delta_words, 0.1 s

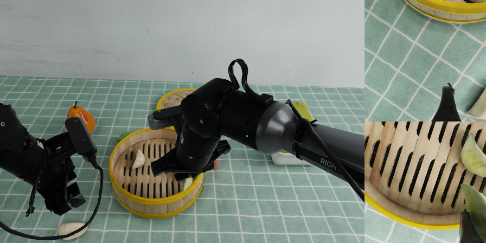R 17 423 318, -11 97 23, 92 1 40, 23. L -195 430 284, 19 95 24, 52 11 -85, 52. Camera 530, 2 67 74, 100 -2 0

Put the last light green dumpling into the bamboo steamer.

R left 19 away 8 tipaway 1 cw 9 close 6 L left 8 down 3 near 24 tipnear 1 cw 9 open 1
